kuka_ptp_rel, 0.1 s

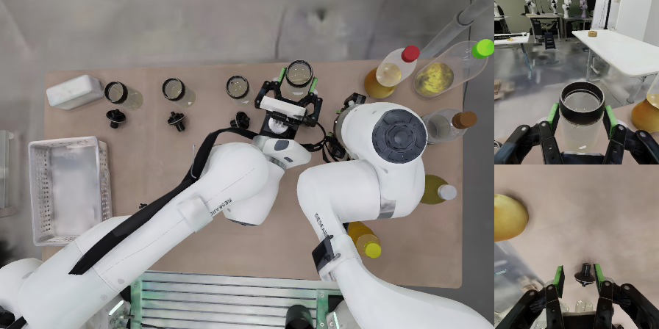R joints 17 -1 -9 -132 4 143 117, 554 -322 98, 19 7 -98, -93 34 -16, 45. L joints -46 44 -1 -74 115 150 -121, 653 -228 156, 91 -33 -24, -34 -94 1, 62. Camera 449 -206 852, 1 14 -99, 0 -99 -14

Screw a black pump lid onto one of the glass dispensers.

R: GRIP(44.9)
L: PTP_REL {A1 -0.68, A2 -1.83, A3 -0.01, A4 -2.80, A5 -0.02, A6 -1.68, A7 -0.74}
L: GRIP(21.9)
